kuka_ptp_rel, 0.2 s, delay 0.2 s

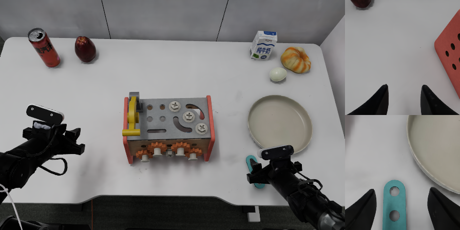R joints 7 68 -6 -23 -7 13, 219 -279 70, 63 12 -77, 26 -97 6, 51. L joints -14 53 -27 -3 24 4, 248 245 181, 65 -18 -74, -26 -97 1, 31. Camera -2 -5 851, 41 -1 -91, 3 -100 3

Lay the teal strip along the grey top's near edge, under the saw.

R: GRIP(51.7)
L: PTP_REL {A1 0.27, A2 0.07, A3 -0.05, A4 -0.60, A5 -0.01, A6 0.71}
L: GRIP(31.4)
